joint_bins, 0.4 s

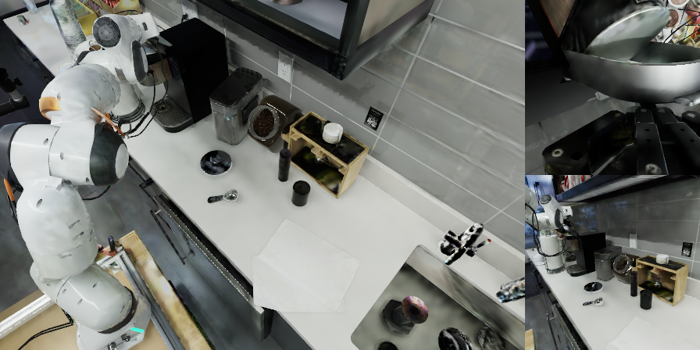R joints 19 17 32 -97 -14 174 34, 541 622 399, 52 71 -48, -54 70 47, 0. Camera 201 -421 956, 37 45 -81, 77 -64 0

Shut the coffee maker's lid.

137 124 119 122 117 129 139 0
